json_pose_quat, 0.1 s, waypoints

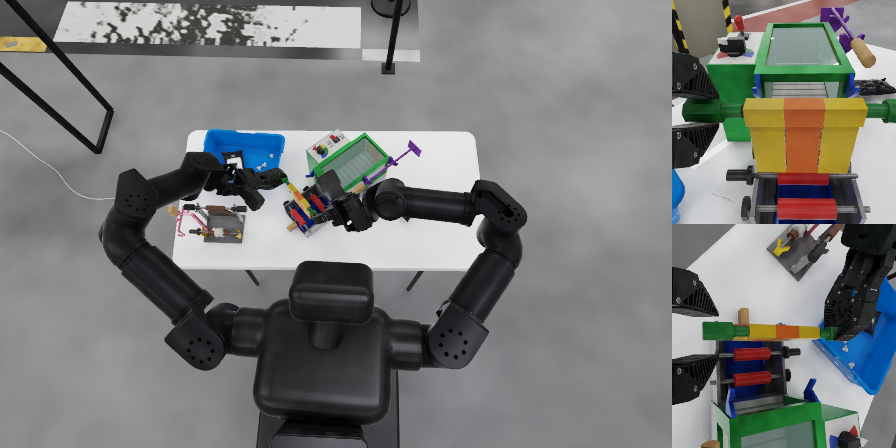R 395 50 244, 28 44 -85, 68 -72 -15, 37. L 541 208 198, 51 -59 -63, -43 46 -78, 23. Camera -40 -22 1294, 36 2 -93, 6 -100 0
{"right": {"position": [0.395, 0.050, 0.244], "rotation": [0.162, -0.902, -0.336, -0.217], "gripper": 0.037}, "left": {"position": [0.541, 0.208, 0.198], "rotation": [0.146, -0.325, 0.842, -0.405], "gripper": 0.023}}

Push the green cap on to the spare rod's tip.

{"right": {"position": [0.407, 0.021, 0.244], "rotation": [0.162, -0.902, -0.333, -0.223], "gripper": 0.053}, "left": {"position": [0.543, 0.208, 0.198], "rotation": [0.148, -0.327, 0.840, -0.407], "gripper": 0.000}}
